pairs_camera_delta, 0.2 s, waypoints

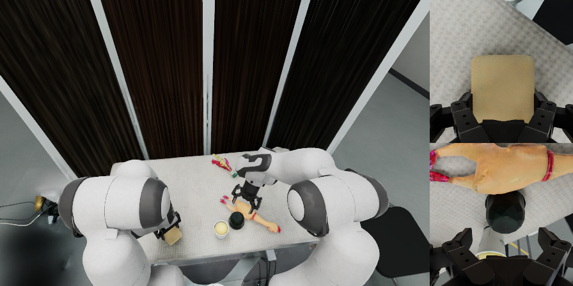R 133 320 1035, -33 89 32, 82 44 -38, 85. L -219 439 1026, 11 80 59, -74 46 -49, 67. Camera 1071, 3 -71 -71

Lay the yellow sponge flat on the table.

R: position x=+1 y=+5 z=+9 rotation rx=-0.4 ry=-0.2 rz=-1.5 grip=+1 | L: position x=-3 y=+8 z=+0 rotation rx=-0.1 ry=+0.5 rz=+0.4 grip=-1
